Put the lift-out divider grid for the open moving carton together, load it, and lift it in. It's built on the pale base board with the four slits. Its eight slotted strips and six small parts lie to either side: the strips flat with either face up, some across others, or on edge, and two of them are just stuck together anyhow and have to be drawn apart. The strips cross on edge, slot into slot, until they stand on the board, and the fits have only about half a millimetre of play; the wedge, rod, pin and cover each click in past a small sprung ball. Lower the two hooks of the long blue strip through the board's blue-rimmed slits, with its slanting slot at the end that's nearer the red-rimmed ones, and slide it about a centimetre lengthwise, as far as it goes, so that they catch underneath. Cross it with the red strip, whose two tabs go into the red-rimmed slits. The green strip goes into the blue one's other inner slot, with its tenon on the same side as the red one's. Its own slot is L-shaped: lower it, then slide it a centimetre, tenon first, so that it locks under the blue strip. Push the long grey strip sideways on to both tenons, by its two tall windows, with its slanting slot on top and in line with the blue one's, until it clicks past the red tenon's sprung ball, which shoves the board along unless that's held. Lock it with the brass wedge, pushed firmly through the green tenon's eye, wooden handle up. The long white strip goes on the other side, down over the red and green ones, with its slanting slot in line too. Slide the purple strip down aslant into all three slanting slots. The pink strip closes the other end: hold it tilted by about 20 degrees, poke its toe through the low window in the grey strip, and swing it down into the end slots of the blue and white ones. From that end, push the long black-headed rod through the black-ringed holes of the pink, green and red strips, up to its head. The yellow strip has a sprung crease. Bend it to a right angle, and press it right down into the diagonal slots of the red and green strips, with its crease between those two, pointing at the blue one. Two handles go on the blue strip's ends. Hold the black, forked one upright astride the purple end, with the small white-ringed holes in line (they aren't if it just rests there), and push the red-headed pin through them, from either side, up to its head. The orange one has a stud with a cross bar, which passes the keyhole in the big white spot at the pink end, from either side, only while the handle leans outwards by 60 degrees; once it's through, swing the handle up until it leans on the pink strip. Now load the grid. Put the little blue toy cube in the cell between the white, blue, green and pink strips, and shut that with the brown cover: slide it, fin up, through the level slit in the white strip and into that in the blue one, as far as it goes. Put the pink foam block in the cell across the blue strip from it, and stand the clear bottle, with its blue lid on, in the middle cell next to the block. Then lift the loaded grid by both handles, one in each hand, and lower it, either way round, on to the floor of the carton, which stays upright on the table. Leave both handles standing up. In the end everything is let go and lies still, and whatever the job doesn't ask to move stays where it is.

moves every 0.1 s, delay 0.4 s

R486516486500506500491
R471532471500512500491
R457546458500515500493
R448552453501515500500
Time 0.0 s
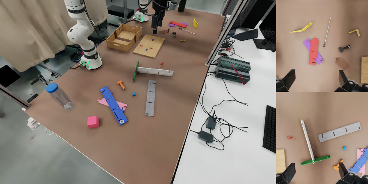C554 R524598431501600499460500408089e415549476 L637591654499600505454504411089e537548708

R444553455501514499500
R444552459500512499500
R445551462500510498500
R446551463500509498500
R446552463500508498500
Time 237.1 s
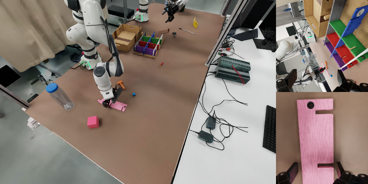C554 R440715378500600500463500407080e425562453 L559652591426539445550586494084e537553690

R501499500500500500460 L497496493491504483460
R500489500500500500460 L494492489487507477460
R500478500501500500460 L490488488486509474460
R498468518504498500460 L488486488486511473470
R497460538508496500460 L488486488487512472480
R504455564514493499460 L487486487488513471490
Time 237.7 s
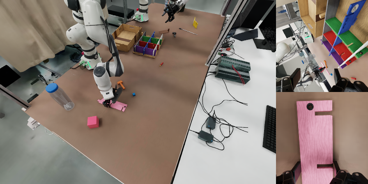C554 R441715377500600499463499407064e424561454 L560653589430544444560579486062e535552692

R510453583519491498490 L487486485489514471500
R518453593520490497490 L485485482489515471500
R523454595520491497490 L485484480490515471500
R526457594518491497490 L485484478491516471500
R529459592518492498490 L485484476491517471500
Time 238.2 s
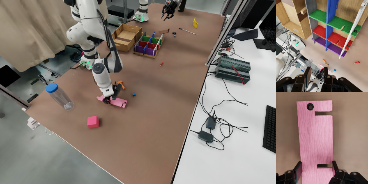C554 R442707384500600507469506405063e419557458 L556648581439556443578553467031e529548696

R531462590516492498490 L485483474492518471500
R532464588516492498490 L486483471493518471500
R534466587515493498490 L487484470494519471500
R535467587515494498490 L487484468494519472500
R535468587515495498490 L488486468495520472500
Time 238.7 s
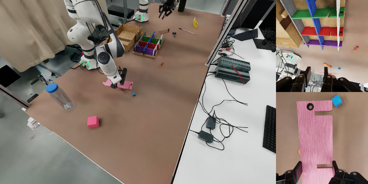C554 R454693415503595531483531406063e406548469 L549641572452568445583517447031e523546700

R535469587515495497490 L489488467496520472500
R533470587515495497490 L491491467498521473500
R531471586515495498490 L492494465499521473500
R529471586515495498490 L494498465500521473500
R529471586515495498490 L495500464500522473500
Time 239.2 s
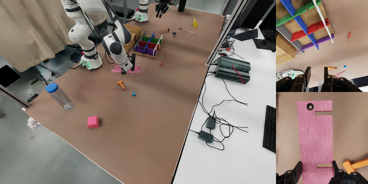C554 R471681448503587549497549413063e401545475 L540633560467579449567481428031e519546699

R529471585515495497490 L496503466501522474500
R529471584515494497490 L498505467502522474500
R530471582515494496490 L501508469503522474500
R532472581516493495490 L503511471504522475500
R537474578517492494490 L504525470505518480500
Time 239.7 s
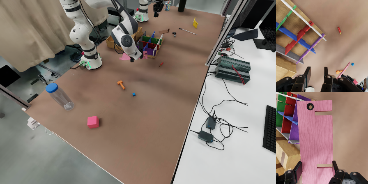C554 R484673476504577563506563423063e401545479 L534630551481586453538463415031e517547695

R541478575517492494490 L506538469505513485500
R548482569518492493490 L508535476505507491500
R554486566519491493490 L511526482503504494500
R563490556519491493490 L512514487502502496500
R571493547517492493490 L512505492502501497500
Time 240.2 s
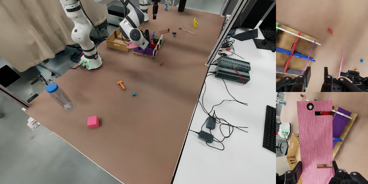C554 R499661507507563577518576437063e405545483 L531632543495591458503458409031e516550687

R552499529512494496490 L511502494502500497500
R531503516507495499490 L511503496502500497500
R511504507503496501490 L510505498502500498500
R501499504502497502490 L508506499
R497496504501497502490 L506504501
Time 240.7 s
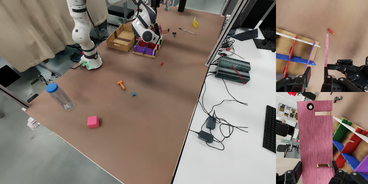C554 R523654530508542591533585458063e422551486 L531638538497591459497459409031e517554680

R495495503501498502490 L503502501
R495497502
R495500501 L499498502
R496501501 L498499502
R497501501 L498499502
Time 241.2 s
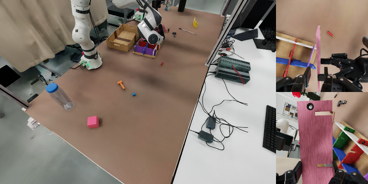C554 R527655532506539592534586462063e430555487 L533640537499592461496461408031e517555679

R497502501 L499499502
R498501500 L499499502
R498501499 L499499502
R498501498 L499499502
R499501499 L499499502
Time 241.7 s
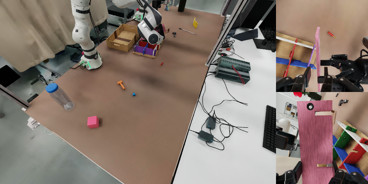C554 R526655532505538592534586462063e430555487 L533640537499592461496461408031e517555679

L499499502
L499499502
L499500502
L499500502
L499500502
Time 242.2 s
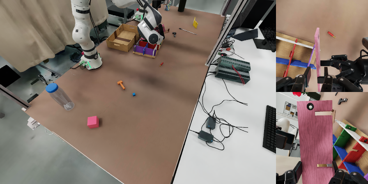C554 R525655532504539592533586462063e430555487 L533639537499592461496461408031e517555678

L499501502
L498511498
L497521494
L498526490
L498527486
L500524483
L500521482
L500515483
L500511483
L501507484
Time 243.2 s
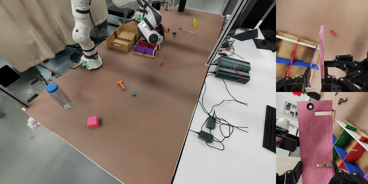C554 R525655532504539592533586462063e430555487 L532646537499593463496463407031e517556677

L501504485
L501503485
L501502485
L501502485
L500503487
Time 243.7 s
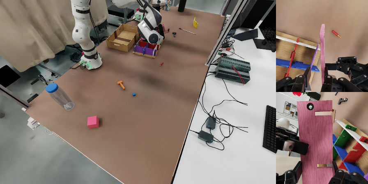C554 R525655532504539592533586462063e430555487 L532650537499593464496464407031e518557675

L500503491
L499502494
L499500498
L499498500
L500498501
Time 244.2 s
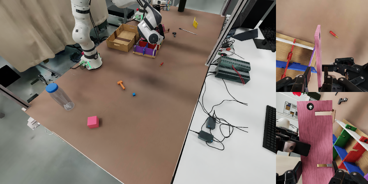C554 R525655532504539592533586462063e430555487 L533650534499592462496462408031e518558673

L500498502
L500499503
L500500503
L500500503
L500500503
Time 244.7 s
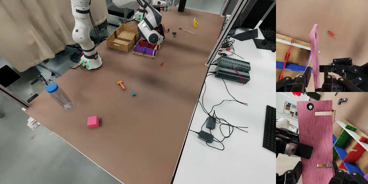C554 R526655532504539592533586461063e430555487 L533651532499592461496461408031e518559672

L500500503
L500500503
L500500503
L500499504
L500499504
L500500504
L499499503
L499499503
L499499502
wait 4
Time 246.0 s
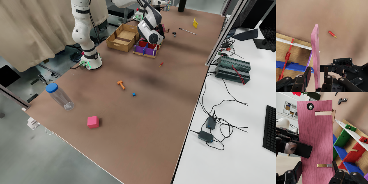C554 R525655532504539592533586461063e430555487 L533650533499592461496461408031e518559672

hold
L501500500500500500468
L501500500500500500468
L501500500500500500471
L500500500500500500481
L500500500500500500491
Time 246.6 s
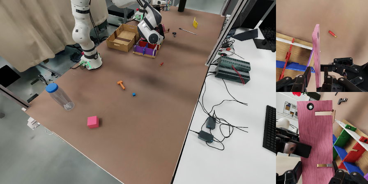C554 R525655532504539592533586461064e430555487 L533650533499592461496461408029e518559673

L500501500500500500493
L500501500500500500493
L500501500500500500493
hold
hold
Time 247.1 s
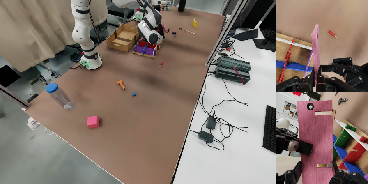C554 R525655533504539592533586462064e430555487 L533650533499592461497461408006e518559673

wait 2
R500500499500500500520
R500500499500500500520
R500500499500500500520
R500500499500500500515
R499500501500499500506 L500498498
R499501502 L501497497
R499501502 L501497497
R499501502 L501497497
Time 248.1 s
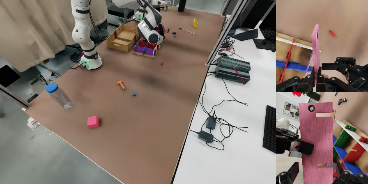C554 R526655532505539592533586461084e429555487 L533651534499592461497461408006e518559673

R499501502 L501497497
R499501502 L501497497
R499501502 L501498498
hold
R499496491
R499491480
R499487470
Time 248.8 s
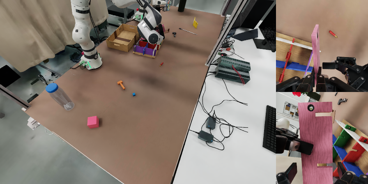C554 R525655532504539592533586461084e429555487 L533650533499592461497461408006e518559673

R500482463
R501485471 L507502523506505497493
R502489482 L513504546512509495493
R502493493 L520506570515511494493
R502496498 L525505586515511493493
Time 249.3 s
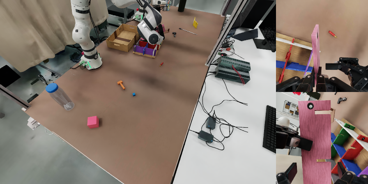C554 R524654528503540592533586461084e429555486 L533650533499592461497461408006e518558673

R502497499 L527507596514511493493
R502497499 L526509601514510494493
R502497499 L525513603513510494493
R502498498 L524517602513510494493
R501499498 L521522597513511495493
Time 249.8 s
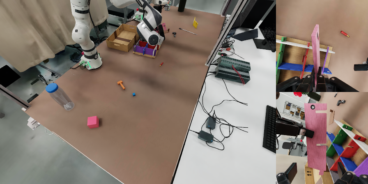C554 R524651522504540592534586462084e428554484 L539653551499597474484474405006e519554681

L519526591513511495493
L514530574512510496493
L510532560511509496493
L505530540508506497493
L503527524505504497493
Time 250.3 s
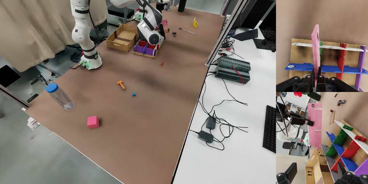C554 R525651522504540592533586462084e428554484 L547659580501599488472488405006e518547695

L503524513502502497493
L505524506501502497493
L505518503500501497493
L505513502500501497493
L506507501500501497493
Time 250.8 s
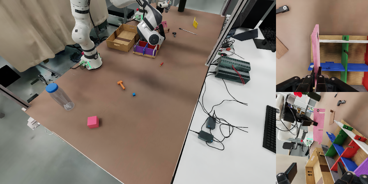C554 R525650522504539592533586462084e428554484 L549670597501600498464499407006e518546699

L505504501500501497493
L505503501500501497493
L505503501500501497493
L504503502
L503502502
